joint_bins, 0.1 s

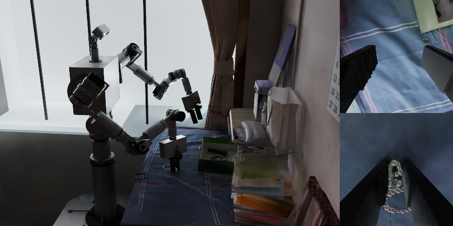R joints 143 -96 -107 -70 18 110 90, 366 -138 15, 8 -8 -99, -71 -70 0, 18. L joints 43 76 -58 -101 -36 100 -44, 465 250 143, 32 -13 -94, -35 -94 1, 64. Camera 512 -1773 921, -10 93 -34, 99 11 0

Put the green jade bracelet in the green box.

133 130 129 126 131 131 121 0 128 128 128 128 128 128 128 226
